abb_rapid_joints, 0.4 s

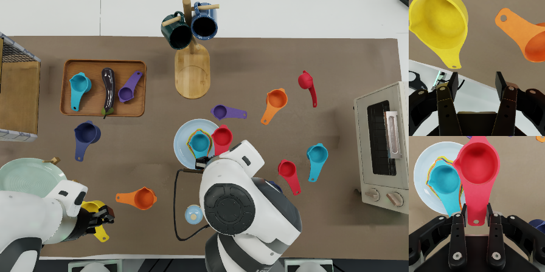R joints 23 4 17 -122 -15 132 56, 460 -53 130, 20 -3 -98, -10 -100 2, 34. L joints -19 -30 0 -154 -12 108 -39, 270 296 115, -32 -12 -94, 47 -88 -5, 55. Camera 461 -5 753, 11 0 -99, 0 -100 0
T_ROB_R: MoveAbsJ [22.5,3.8,17.3,-121.6,-14.8,131.5,56.0], vmax, fine, tool0;
T_ROB_R: g_MoveTo 33.5;
T_ROB_L: MoveAbsJ [-18.8,-30.1,0.1,-153.6,-11.5,108.0,-38.5], vmax, fine, tool0;
T_ROB_L: g_MoveTo 55.3;

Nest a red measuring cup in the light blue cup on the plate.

T_ROB_R: MoveAbsJ [23.5,9.3,18.8,-116.0,-12.6,130.3,49.8], vmax, fine, tool0;
T_ROB_R: g_MoveTo 0.3;
T_ROB_L: MoveAbsJ [-16.4,-36.1,3.9,-159.1,-12.6,106.4,-35.3], vmax, fine, tool0;
T_ROB_L: g_MoveTo 54.8;
